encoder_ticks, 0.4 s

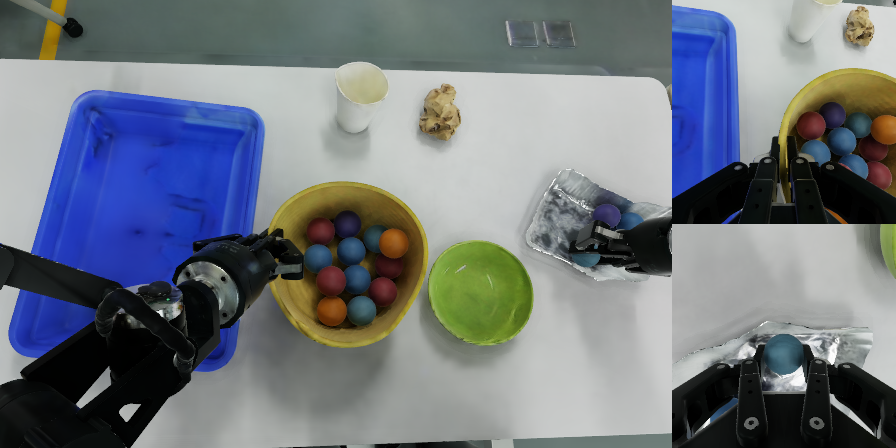R joints 62 -22 -37 61 -19 8 -10, 337 -244 31, 18 17 -97, 34 91 22, 39. L joints -5 39 -48 -104 -80 24 -21, 321 229 142, 54 -31 -78, -17 -95 26, 9. Camera 158 198 714, 30 -8 -95, -1 -100 8
2755,1799,1624,2746,1835,2140,1938,39,1986,2487,1507,863,1140,2323,1805,9

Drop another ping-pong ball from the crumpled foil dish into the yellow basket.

2899,1648,1629,3000,1853,2131,1895,35,1986,2487,1507,863,1140,2323,1805,0
